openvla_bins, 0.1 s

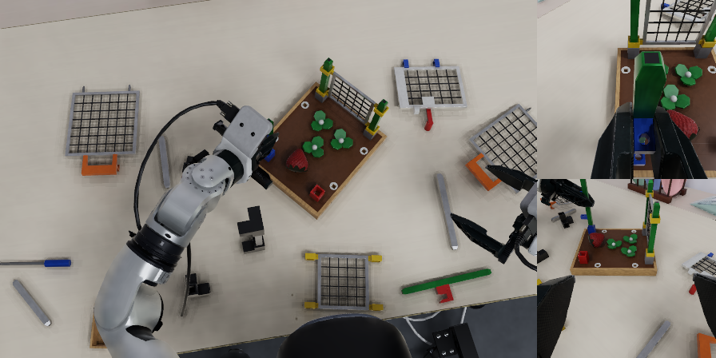R 280 21 791, -73 -50 46, 64 -73 22, 83. L 3 -68 891, 56 -47 68, 76 62 -19, 10. Camera 938, 0 -29 -96

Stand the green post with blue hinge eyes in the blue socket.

128 128 128 128 128 128 255 128 128 129 128 128 128 0
